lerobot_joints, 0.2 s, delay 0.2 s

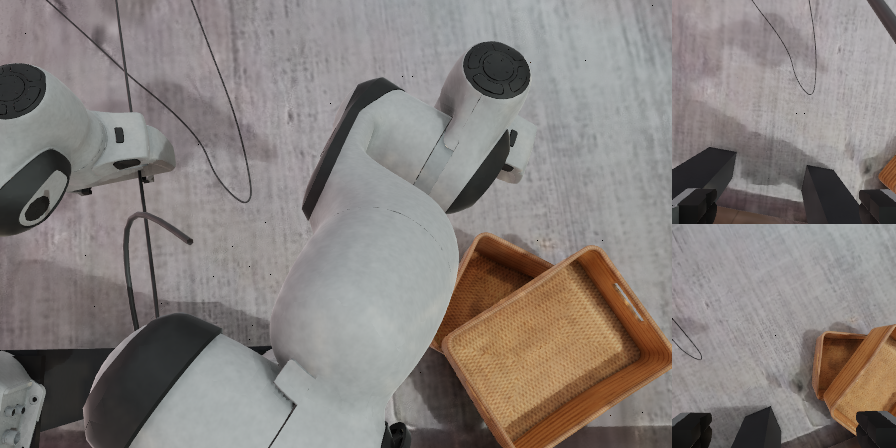R joints -18 -11 -19 -150 -6 138 36, 338 -498 664, -2 0 -100, -38 -93 0, 78. L joints -13 -12 -28 -151 -14 137 5, 310 -16 658, -7 -2 -100, 19 -98 1, 78. Camera 76 -334 1514, 19 0 -98, -1 -100 0
{"right_j1.pos": -17.9, "right_j2.pos": -11.1, "right_j3.pos": -18.9, "right_j4.pos": -150.2, "right_j5.pos": -6.3, "right_j6.pos": 138.5, "right_j7.pos": 35.8, "right_grip.pos": 100, "left_j1.pos": -13.3, "left_j2.pos": -12.2, "left_j3.pos": -27.5, "left_j4.pos": -151.0, "left_j5.pos": -13.6, "left_j6.pos": 137.1, "left_j7.pos": 4.5, "left_grip.pos": 100}

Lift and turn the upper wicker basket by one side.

{"right_j1.pos": -21.8, "right_j2.pos": 5.0, "right_j3.pos": -24.5, "right_j4.pos": -143.3, "right_j5.pos": 3.1, "right_j6.pos": 146.9, "right_j7.pos": 27.1, "right_grip.pos": 100, "left_j1.pos": -16.3, "left_j2.pos": 10.1, "left_j3.pos": -32.2, "left_j4.pos": -140.7, "left_j5.pos": -1.5, "left_j6.pos": 146.8, "left_j7.pos": -17.1, "left_grip.pos": 100}
